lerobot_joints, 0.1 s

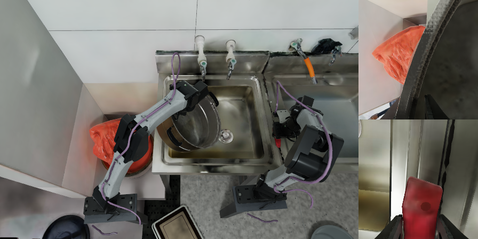R joints -31 90 52 -47 -6 -32, 241 -436 218, 13 3 -99, 1 -100 -3, 29. L joints -48 132 123 -83 -38 -41, 372 51 305, 44 43 -79, -1 -87 -48, 15. Camera -127 23 1137, 46 -2 -89, -7 -100 -1
{"right_j1.pos": -31.0, "right_j2.pos": 89.6, "right_j3.pos": 51.9, "right_j4.pos": -46.7, "right_j5.pos": -5.5, "right_j6.pos": -31.5, "right_grip.pos": 32, "left_j1.pos": -47.9, "left_j2.pos": 132.2, "left_j3.pos": 122.7, "left_j4.pos": -82.6, "left_j5.pos": -37.7, "left_j6.pos": -41.4, "left_grip.pos": 16}

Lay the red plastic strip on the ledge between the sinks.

{"right_j1.pos": -35.5, "right_j2.pos": 94.9, "right_j3.pos": 48.2, "right_j4.pos": -38.9, "right_j5.pos": -5.7, "right_j6.pos": -36.5, "right_grip.pos": 0, "left_j1.pos": -47.9, "left_j2.pos": 132.2, "left_j3.pos": 122.7, "left_j4.pos": -82.6, "left_j5.pos": -37.7, "left_j6.pos": -41.4, "left_grip.pos": 0}
